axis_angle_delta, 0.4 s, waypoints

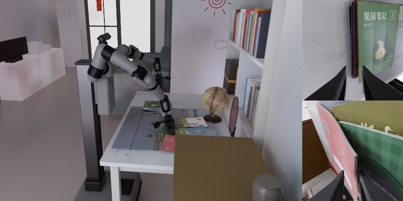R 459 -183 36, 23 -79 -57, 9 60 -79, 21. L 337 497 128, 11 -52 -84, -4 -85 52, 22. Camera 461 -1761 845, -8 94 -34, 100 9 0

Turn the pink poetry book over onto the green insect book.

right position: -0.5 -1.4 -0.5; rotation: 0.97 0.05 -0.25 1.0; gripper: 0.0
left position: 0.0 0.0 0.0; gripper: 2.3
